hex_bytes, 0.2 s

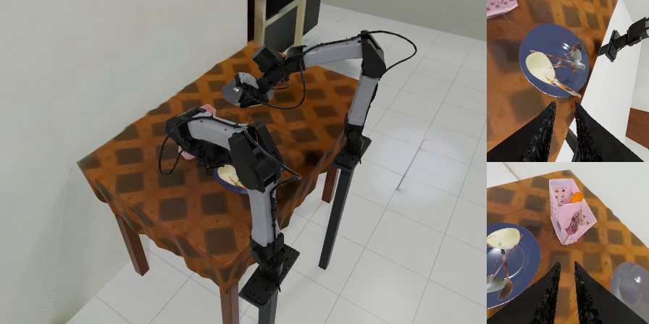R -6 790 1154, -70 72 -1, -23 -20 95, 23. L -57 814 871, 48 78 41, 87 -47 -13, 29. Camera 983, 0 68 73, 100 0 0

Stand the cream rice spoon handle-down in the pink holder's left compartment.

76D7D17248E289769FBDD83481A8918256E7685ACC
